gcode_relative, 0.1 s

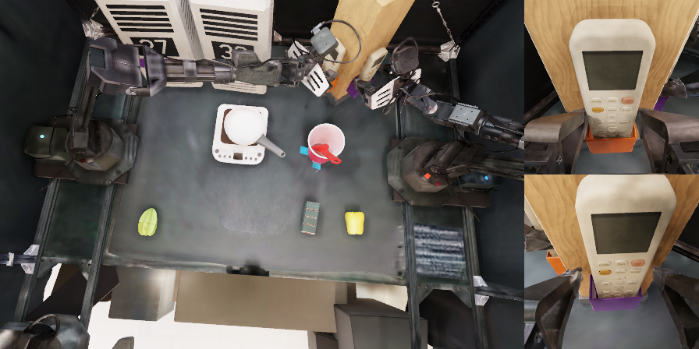R 227 -275 153, 72 51 -47, 56 -83 -2, 68. L 240 -171 153, 48 -72 -51, -83 -56 1, 45. Camera -266 -15 873, 26 1 -97, 7 -100 1

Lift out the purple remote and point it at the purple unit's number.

T1 G91 G1 X0.0 Y0.0 Z0.0 A0.0 B0.0 C0.0 S68.8
T2 G91 G1 X0.0 Y0.0 Z0.0 A0.0 B0.0 C0.0 S0.0
